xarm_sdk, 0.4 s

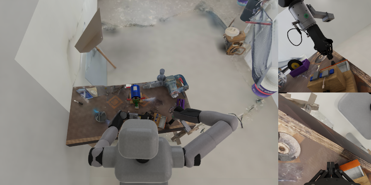R 339 -236 31, 5 13 -99, -66 75 6, 0. L 383 -88 37, 0 -98 -22, -84 12 -53, 0. Camera -120 -3 1292, 52 3 -85, 1 -100 -3
right.set_servo_cartesian([338.6, -236.4, 30.6, 176.4, 7.1, -138.8])
right.set_gripper_position(0)
left.set_servo_cartesian([383.1, -88.2, 36.8, -112.4, -54.7, -161.4])
left.set_gripper_position(0)

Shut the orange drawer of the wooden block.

right.set_servo_cartesian([337.3, -233.9, 14.9, 176.2, 7.0, -138.6])
right.set_gripper_position(4)
left.set_servo_cartesian([382.5, -88.5, 34.7, -112.6, -54.7, -161.2])
